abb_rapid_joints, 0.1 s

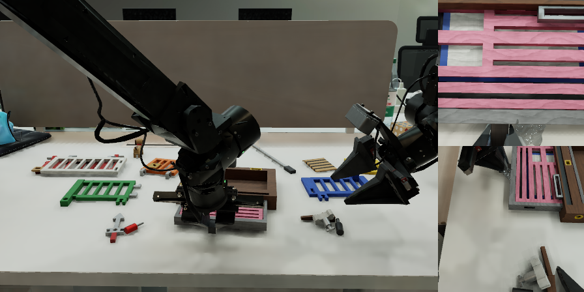R joints -4 95 60 -51 -55 -88, 300 -183 95, 7 82 -57, 100 -9 -1, 90. L joints -50 107 65 -23 -22 -38, 315 25 20, 52 -7 -85, -13 -99 0, 13. Camera -228 17 343, 95 0 -32, 0 -100 0
T_ROB_R: MoveAbsJ [-3.6,94.9,60.0,-51.2,-55.1,-87.5], vmax, fine, tool0;
T_ROB_R: g_MoveTo 89.6;
T_ROB_L: MoveAbsJ [-50.1,107.1,65.3,-23.2,-21.8,-37.6], vmax, fine, tool0;
T_ROB_L: g_MoveTo 12.9;

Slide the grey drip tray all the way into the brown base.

T_ROB_L: MoveAbsJ [-47.7,110.0,69.2,-22.9,-20.8,-34.7], vmax, fine, tool0;
T_ROB_L: g_MoveTo 0.0;
